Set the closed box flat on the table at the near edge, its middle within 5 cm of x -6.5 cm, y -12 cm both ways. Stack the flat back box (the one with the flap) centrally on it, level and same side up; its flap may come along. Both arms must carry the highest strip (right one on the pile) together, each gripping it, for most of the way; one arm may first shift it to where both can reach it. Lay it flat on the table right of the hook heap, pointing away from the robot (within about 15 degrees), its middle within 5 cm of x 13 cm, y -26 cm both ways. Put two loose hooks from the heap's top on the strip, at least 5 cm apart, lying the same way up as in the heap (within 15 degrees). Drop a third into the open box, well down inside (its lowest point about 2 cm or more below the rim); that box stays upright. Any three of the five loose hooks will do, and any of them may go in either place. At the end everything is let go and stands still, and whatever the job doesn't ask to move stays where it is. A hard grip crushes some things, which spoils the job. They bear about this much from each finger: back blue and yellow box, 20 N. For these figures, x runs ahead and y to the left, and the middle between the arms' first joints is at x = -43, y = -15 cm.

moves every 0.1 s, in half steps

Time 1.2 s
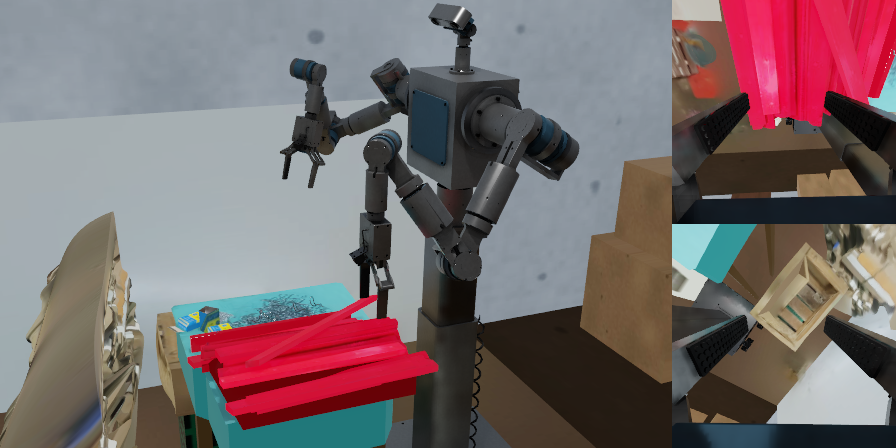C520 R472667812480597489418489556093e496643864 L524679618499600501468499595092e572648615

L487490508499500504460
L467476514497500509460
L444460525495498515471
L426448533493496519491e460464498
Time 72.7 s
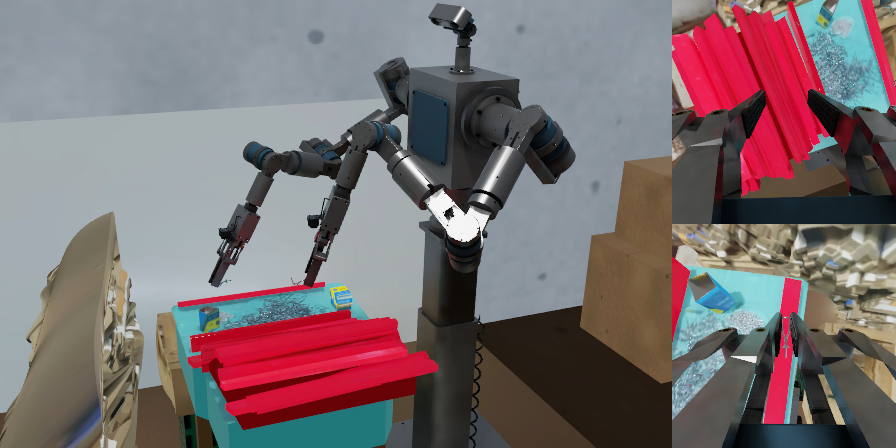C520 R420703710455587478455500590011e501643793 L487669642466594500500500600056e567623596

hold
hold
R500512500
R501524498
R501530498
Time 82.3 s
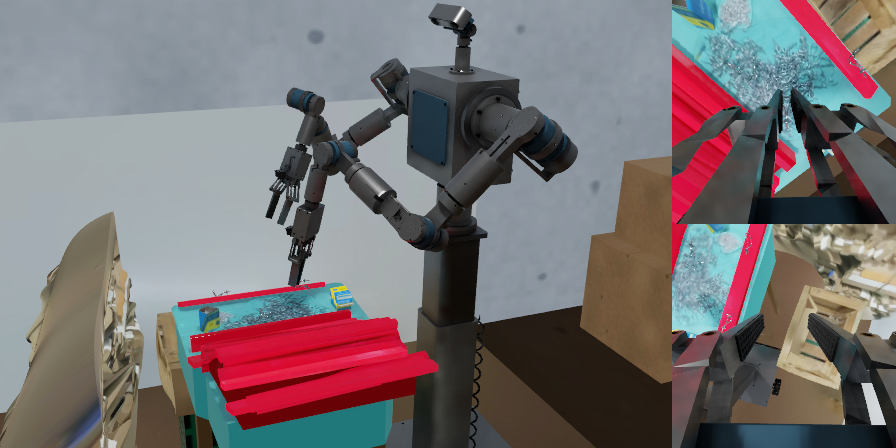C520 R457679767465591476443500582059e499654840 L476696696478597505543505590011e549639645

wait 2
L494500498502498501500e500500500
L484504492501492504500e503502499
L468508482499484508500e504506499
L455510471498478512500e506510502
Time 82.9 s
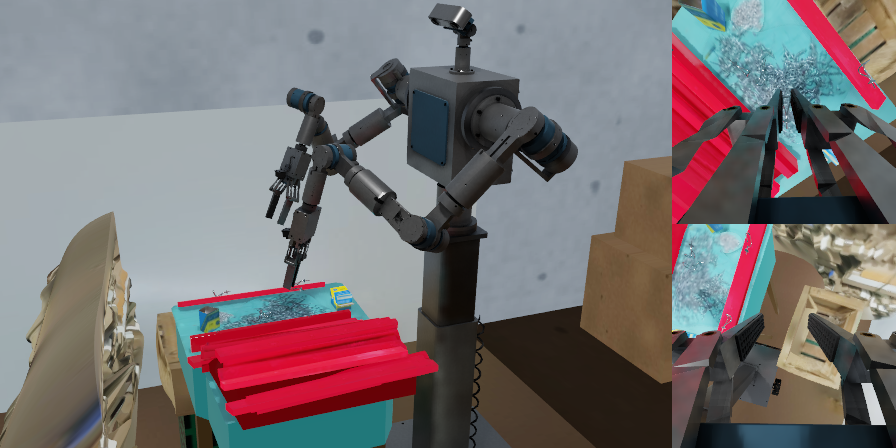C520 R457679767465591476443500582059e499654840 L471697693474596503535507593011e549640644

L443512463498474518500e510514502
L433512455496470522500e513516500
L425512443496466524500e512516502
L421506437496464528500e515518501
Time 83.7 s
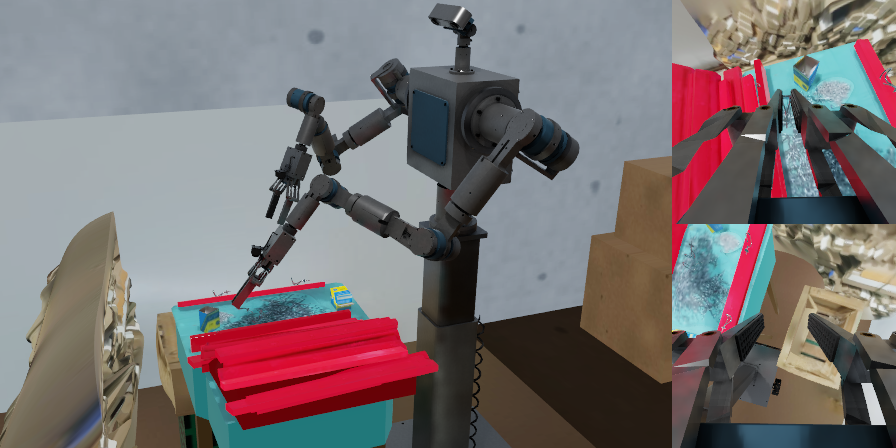C520 R457679767465591476443500582059e499654840 L439698667439576477480514597011e556648645

L432474441496478541500e523524502
L439472450494482540500e522524504
L447468464494488540500e523522502
L454466479495494538500e525522501
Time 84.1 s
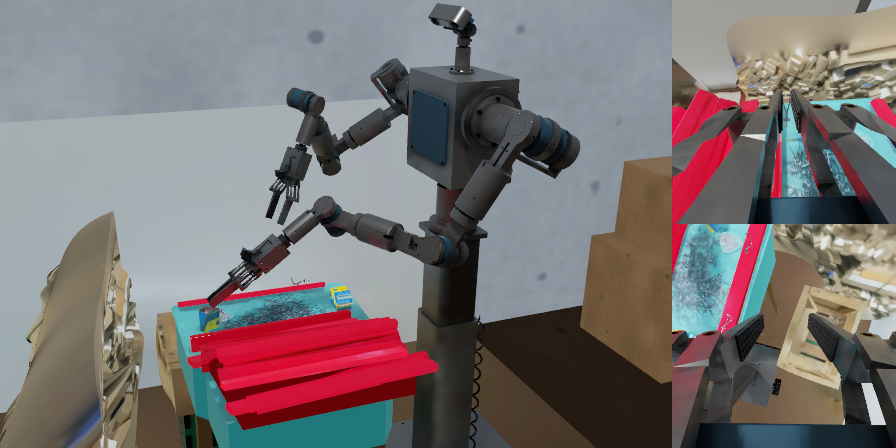C520 R457679767465591476443500582059e499654840 L426691658422553466465508593011e561653646

L462470495496500535500e525522502
L469474510497506533500e525522502
L475482521496510528500e525520502
L482488532496512524500e522518504
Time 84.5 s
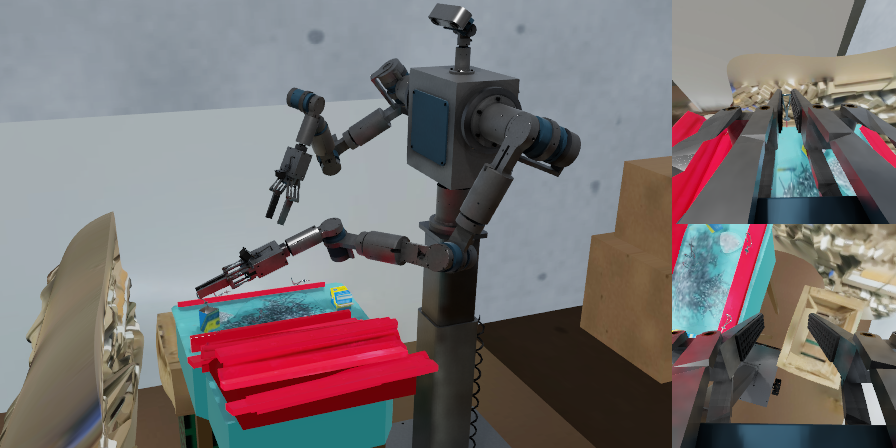C520 R457679767465591476443500582059e499654840 L419686660411533469468501595011e566657646

L490494541497512520500e519516505
L494502545496514516500e518514502
L498506546498516512500e517512500
L501510543498514510500e515510501
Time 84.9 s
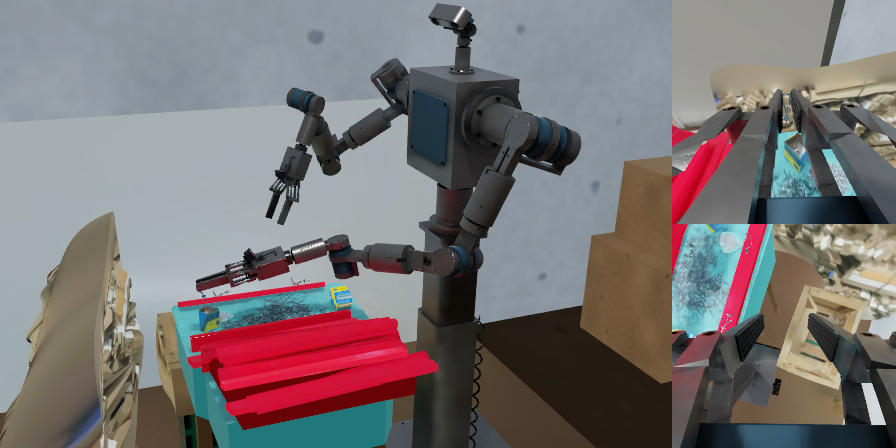C520 R457679767465591476443500582059e499654840 L418685669405522478478499597011e569660647

L504512536497510508500e512508502
L503510527499508504500e508506501
L503506516e506504500
L502500507e503502499
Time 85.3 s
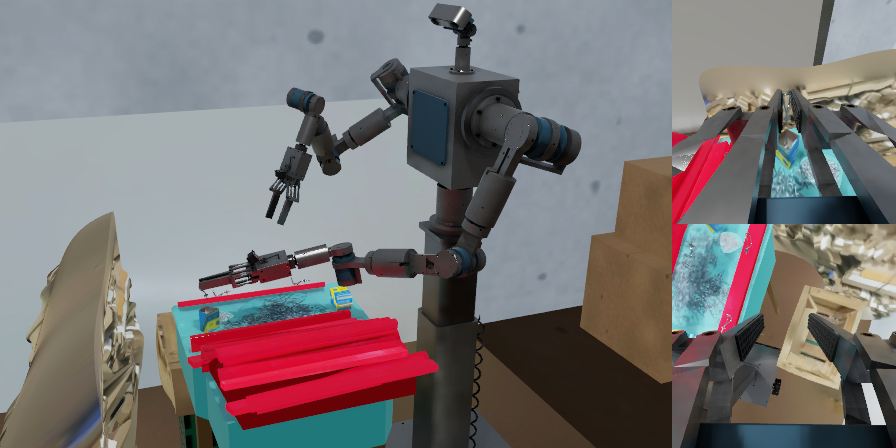C520 R457679767465591476443500582059e499654840 L419687674403519483482500598011e571661647

hold
hold
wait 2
L500512500
L500526500
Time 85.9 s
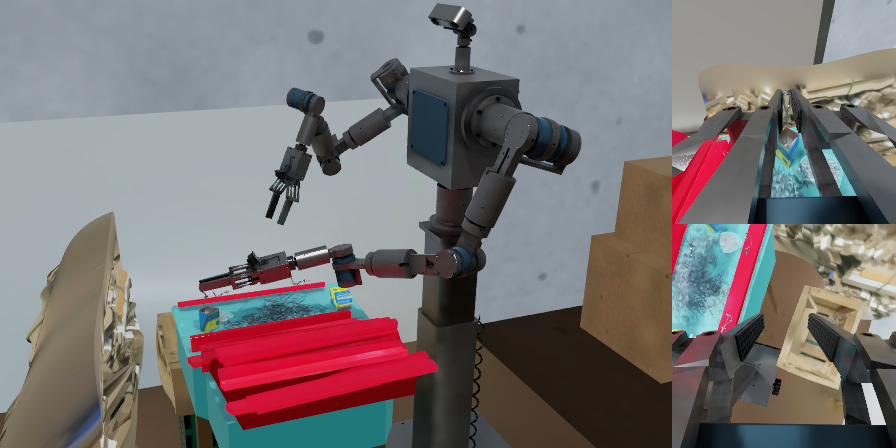C520 R457679767465591476443500582059e499654840 L419689674403519482482499598011e571661647

L500530500
L499526502e508508513
L499526502499502502500e509508516
L500528500
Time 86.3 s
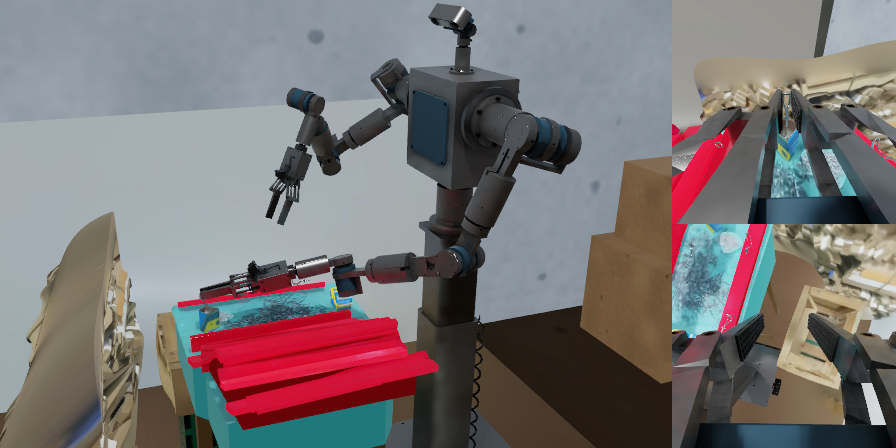C520 R457679767465591476443500582059e499654840 L419695674403518483483499598011e571661650

L500528500
L499516502
L499512502
L500516500
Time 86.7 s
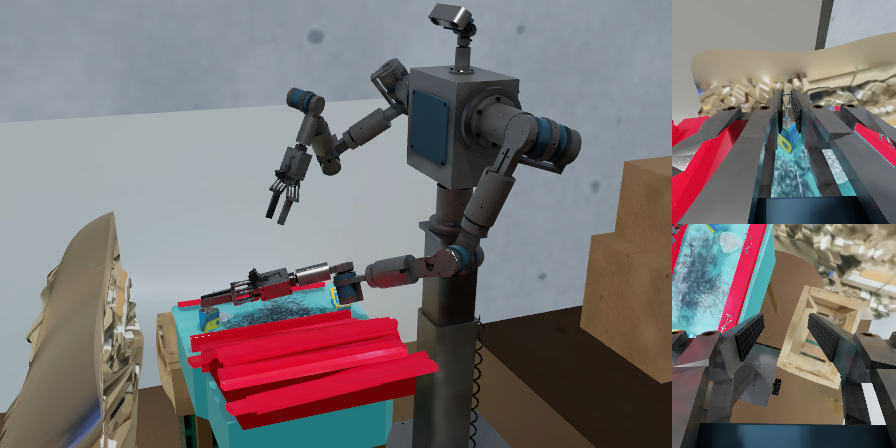C520 R457679767465591476443500582059e499654840 L419700674403519483483500598011e570661650

L500510500500500500523
L500502500500500500523
L500500500500500500516
hold
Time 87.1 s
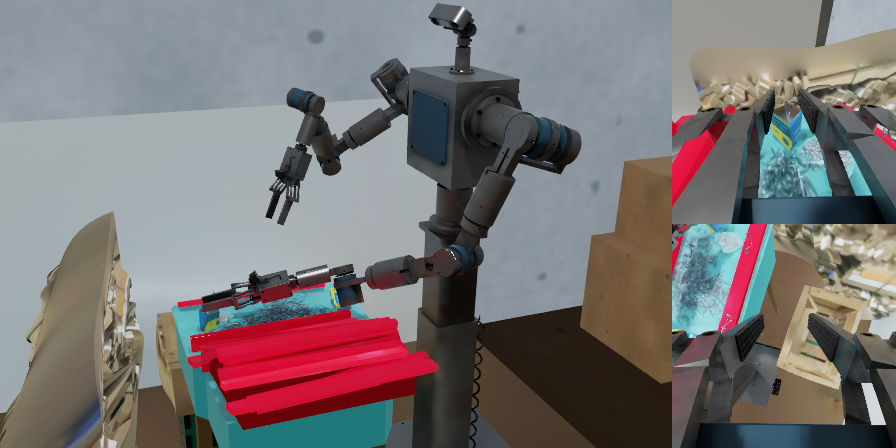C520 R457679767465591476443500582059e499654840 L419701674403519483483500598032e570661650

hold
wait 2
L500492500
L499484502
L502462501e520512503
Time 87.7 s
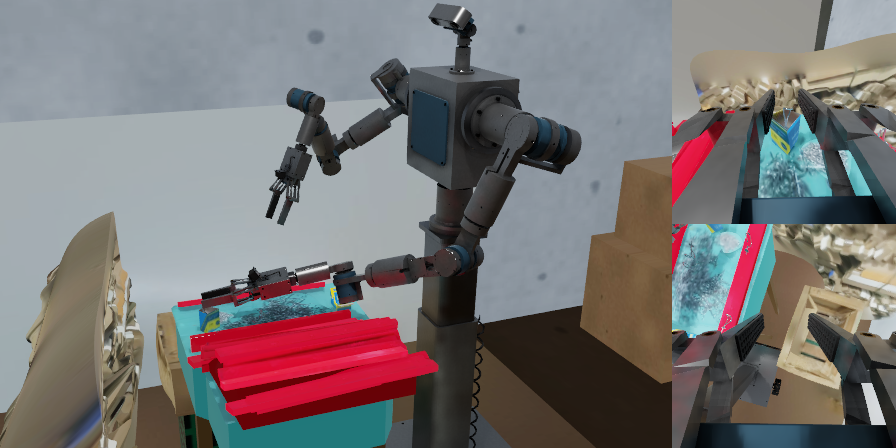C520 R457679767465591476443500582059e499654840 L419697674403518483483500599032e571662650

L505442498e525516501
L529440496503500499528
L553442494501500498528
L567450490501500498517
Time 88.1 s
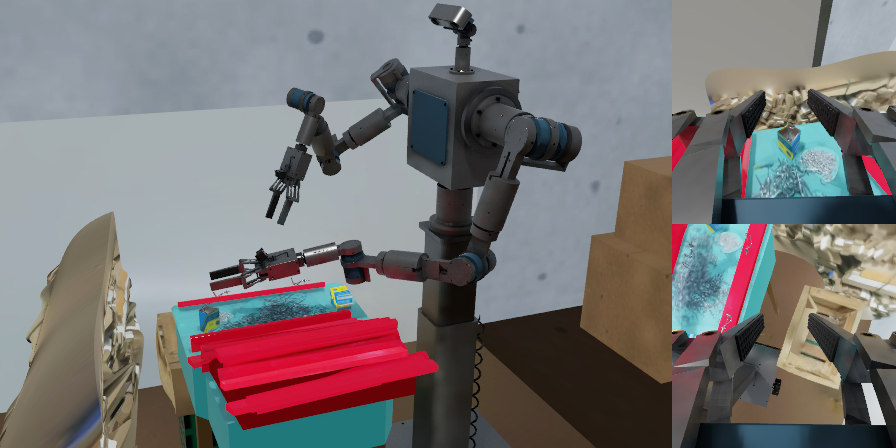C520 R457679767465591476443500582059e499654840 L426683673403519483483500599057e580666648

L573452492
L556466492
L538480495
L518492498e524510511
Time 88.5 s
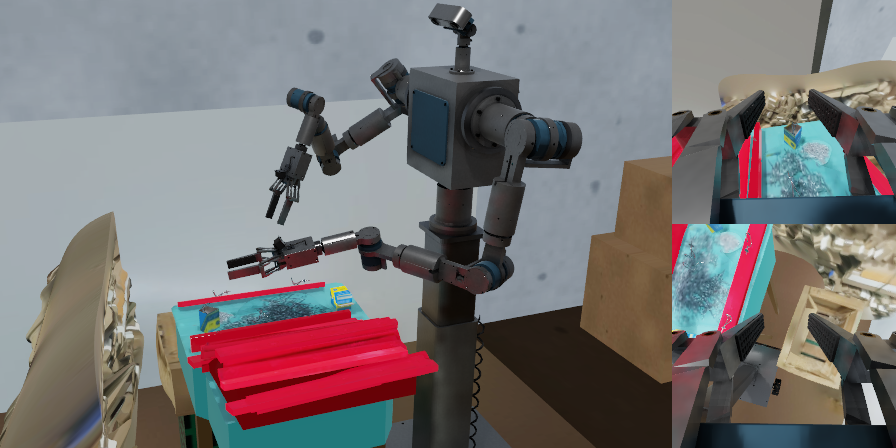C520 R457679767465591476443500582059e499654840 L436677672403519483483500599058e588670645

L506500500e514506514
hold
hold
hold
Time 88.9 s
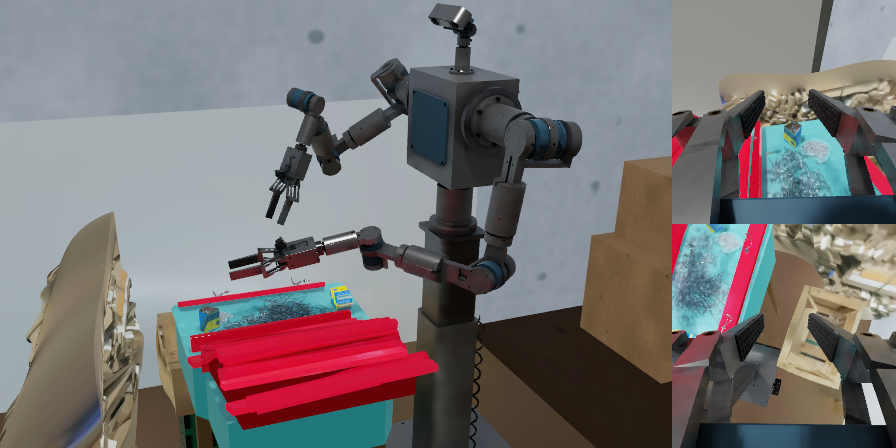C520 R457679767465591476443500582059e499654840 L437677672403520483483499599058e590671647

hold
hold
hold
hold
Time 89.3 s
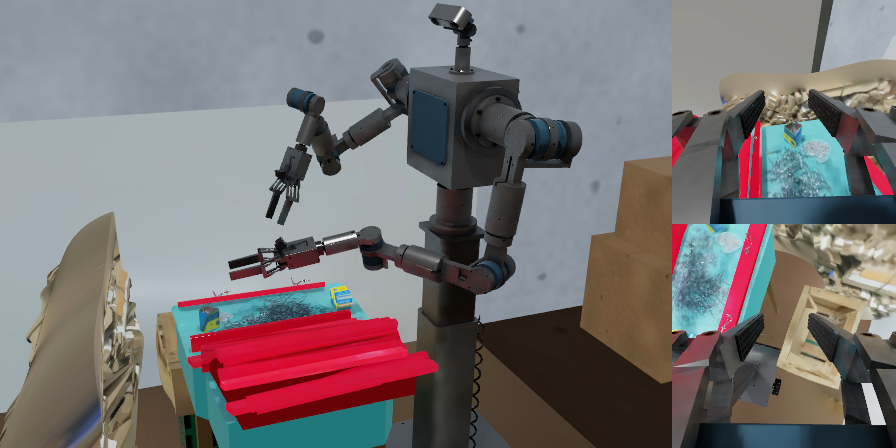C520 R457679767465591476443500582059e499654840 L437677672403520483483500599058e590671647

hold
hold
hold
hold
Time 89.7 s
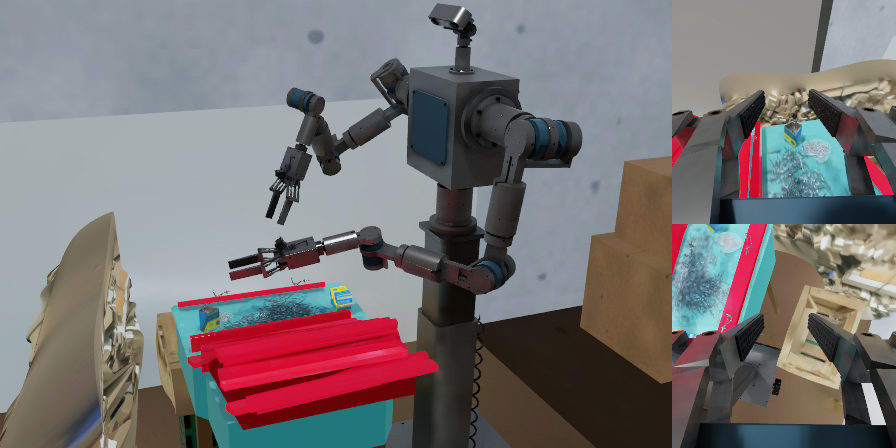C520 R457679767465591476443500582059e499654840 L437677672403520483483500599058e590671647

hold
hold
hold
hold
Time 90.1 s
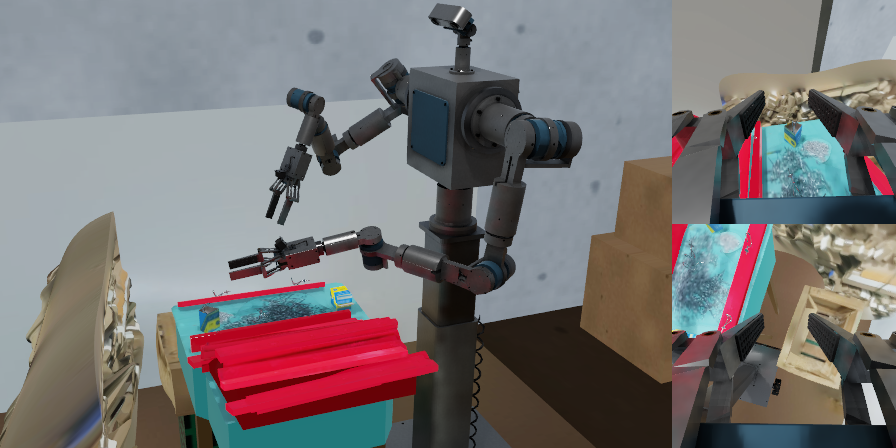C520 R457679767465591476443500582059e499654840 L437677672403520483483500599058e590671647

done
